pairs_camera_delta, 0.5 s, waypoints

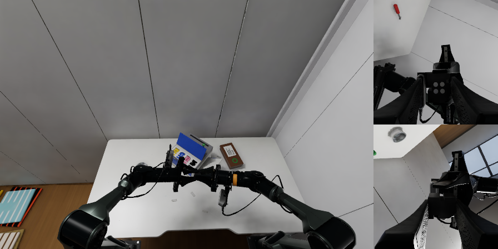R 53 214 718, -96 -3 29, -28 29 -91, 34. L 33 213 724, 95 8 30, 19 -92 -34, 38. Camera 985, 2 -67 -74

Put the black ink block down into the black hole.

R: position x=+0 y=+1 z=+0 rotation rx=-0.1 ry=+0.0 rz=+0.1 grip=-11 | L: position x=+2 y=-3 z=+0 rotation rx=+0.7 ry=-0.1 rz=+0.3 grip=-1
